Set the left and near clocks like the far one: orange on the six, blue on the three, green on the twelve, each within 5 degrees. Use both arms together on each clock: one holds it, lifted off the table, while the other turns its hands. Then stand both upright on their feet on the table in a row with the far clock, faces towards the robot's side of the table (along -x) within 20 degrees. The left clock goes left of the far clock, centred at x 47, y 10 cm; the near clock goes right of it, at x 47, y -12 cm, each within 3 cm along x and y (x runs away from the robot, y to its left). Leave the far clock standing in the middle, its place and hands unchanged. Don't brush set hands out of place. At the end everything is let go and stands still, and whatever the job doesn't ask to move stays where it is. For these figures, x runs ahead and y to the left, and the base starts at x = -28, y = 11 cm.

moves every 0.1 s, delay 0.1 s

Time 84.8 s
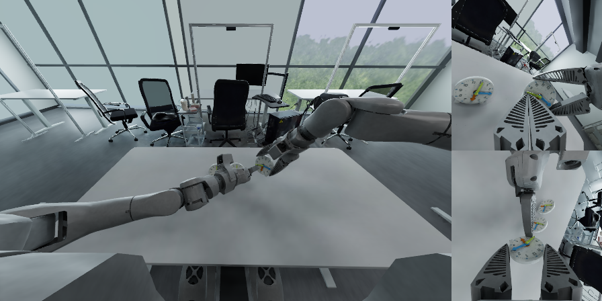C536 R548602362471588537454453575095e633535270 L540605363571532563563432463000e399561284 E500536

L501486506
L501486504
L502486503
L503487502
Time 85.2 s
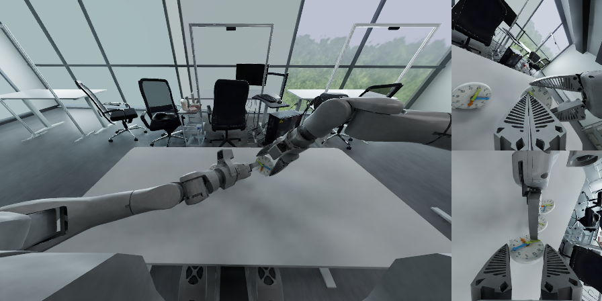C536 R548602362471588537454453575095e633535270 L540601364571532563563432463000e399560286 E500536

L505487501
L506487500
L507487499
L506488498e503504500
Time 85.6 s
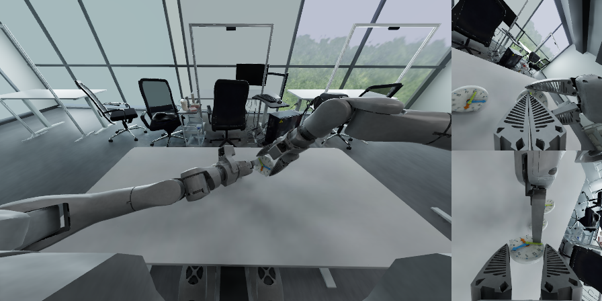C536 R548602362471588537454453575095e633535270 L542597364571532563564432463000e399559287 E500536

L506490498e502505499
L506497495
L504496496
L503495497
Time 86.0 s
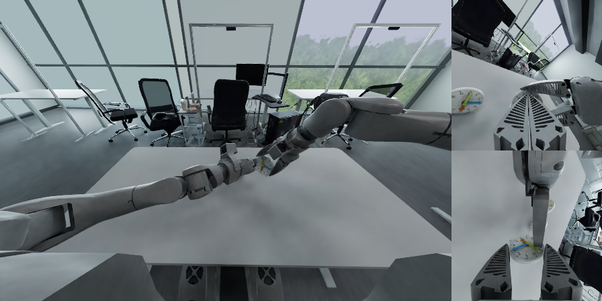C536 R548602362471588537454453575095e633535270 L543595364571532563563432463000e400561287 E500536

L502496498
L502497499
L501497500
L501497500
